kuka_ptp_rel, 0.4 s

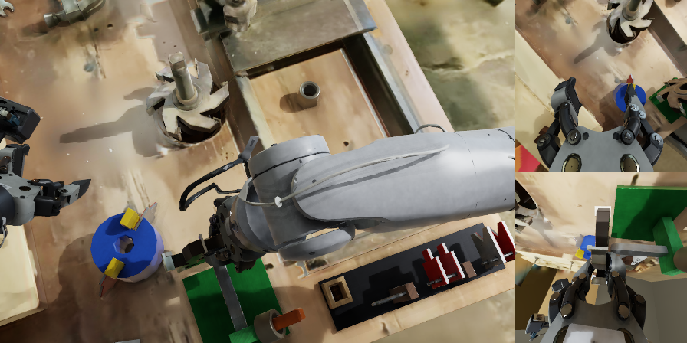R joints 0 -66 4 -107 164 9 -73, 352 57 143, 12 36 -93, -99 -5 -15, 18. L joints 7 -21 -11 -105 6 -2 -48, 501 246 171, 49 -37 -79, -60 -80 0, 82. Camera 223 42 798, 30 -9 -95, -29 -96 0

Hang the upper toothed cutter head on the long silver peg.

R: PTP_REL {A1 -0.12, A2 0.44, A3 -0.09, A4 -1.74, A5 -0.07, A6 -1.27, A7 -0.28}
R: GRIP(0.0)
L: GRIP(82.0)
